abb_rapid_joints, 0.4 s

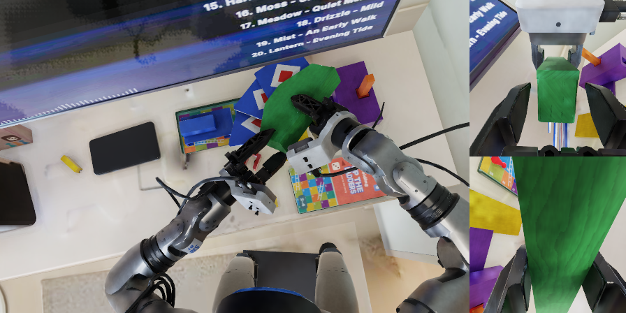R joints -68 -56 47 -6 -11 0 39, 373 -31 146, 57 61 -55, 39 39 83, 35. L joints -29 50 -32 -34 6 13 -3, 306 8 158, 69 -72 3, -40 -41 -82, 53. Camera 156 -6 850, 18 12 -98, 3 -99 -12
T_ROB_R: MoveAbsJ [-67.9,-55.7,46.9,-5.6,-11.2,0.0,39.2], vmax, fine, tool0;
T_ROB_R: g_MoveTo 35.2;
T_ROB_L: MoveAbsJ [-29.4,50.1,-31.6,-34.2,6.5,13.5,-3.0], vmax, fine, tool0;
T_ROB_L: g_MoveTo 52.7;

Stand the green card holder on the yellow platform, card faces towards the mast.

T_ROB_R: g_MoveTo 0.0;
T_ROB_L: MoveAbsJ [-34.2,46.4,-34.4,-30.2,7.8,15.3,-3.9], vmax, fine, tool0;
T_ROB_L: g_MoveTo 54.1;
